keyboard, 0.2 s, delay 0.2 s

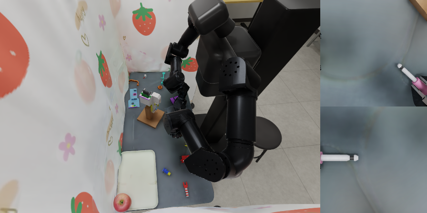R 127 929 571, -11 97 -23, -91 0 42, 15. L 107 862 379, 12 97 19, 94 -17 29, 32. Camera 956, 0 83 56, 100 0 0

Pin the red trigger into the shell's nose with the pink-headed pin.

R> r14 w1 x15 L> d13 f2 s23 k3 q2 l1
